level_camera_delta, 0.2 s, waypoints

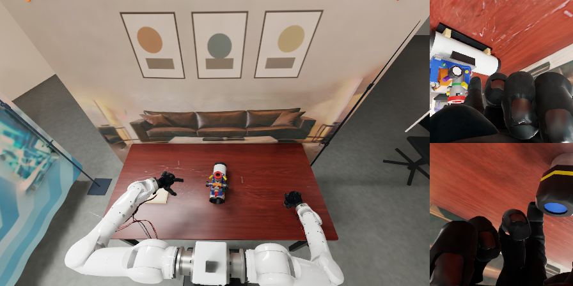R 490 1239 470, -16 99 4, -16 1 -99, 47, tips -62 -126 167, -33 -178 166, -30 -151 102, -14 -149 95, -2 -130 70. L -266 1036 493, 39 91 -15, 38 -1 93, 73, tips -57 113 204, -34 196 198, -1 133 118, 2 131 100, 14 126 83. Camera 1282, -1 77 63, 100 2 0

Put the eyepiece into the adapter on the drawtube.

R500500500500500500478t506494500i506508496l500500500 L500500500500500500502t501500500i500500500r500500500l500500500
